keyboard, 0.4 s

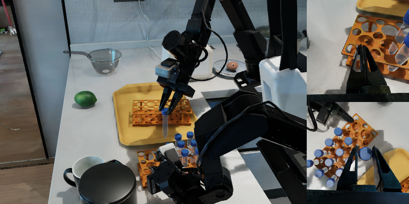R 36 461 734, -40 75 -52, -79 0 61, 20. L 1 591 628, -46 30 83, 88 4 47, 0. Camera 658, 0 51 86, 100 0 0

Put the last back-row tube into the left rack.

R> d1 f22 s3 x11
